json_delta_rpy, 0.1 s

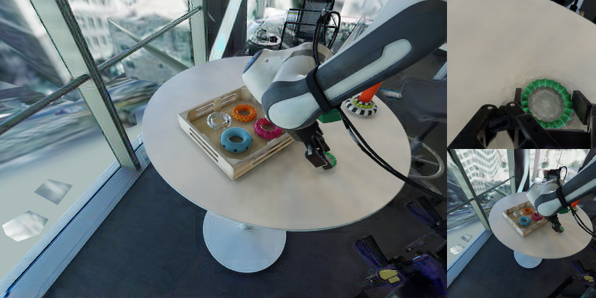R 497 73 24, -48 -51 -71, -74 68 0, 63. Camera 290 524 479, 60 -34 -73, -48 -88 1

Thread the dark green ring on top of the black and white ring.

{"arm": {"position": {"x": 5.9, "y": -14.9, "z": 17.2}, "rotation": {"roll": 0.5, "pitch": -0.5, "yaw": 0.1}, "grip": 0.49}}
